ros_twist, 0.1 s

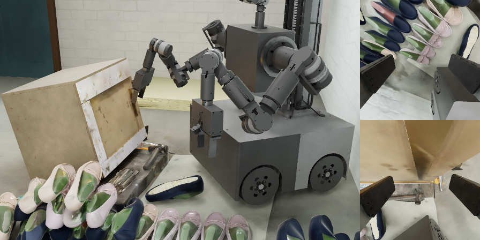R 451 -399 278, 26 -20 -95, -61 -79 0, 86. L 419 408 324, 1 2 -100, 1 -100 -2, 86. Camera 960 1612 909, -33 -88 -34, -94 35 0

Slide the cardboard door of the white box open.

right_twist: {linear: {x: -0.004, y: -0.002, z: -0.004}, angular: {x: 0.00, y: 0.00, z: 0.00}}
right_gripper: {position: 0.086}
left_twist: {linear: {x: 0.000, y: 0.000, z: 0.000}, angular: {x: 0.00, y: 0.00, z: 0.00}}
left_gripper: {position: 0.086}
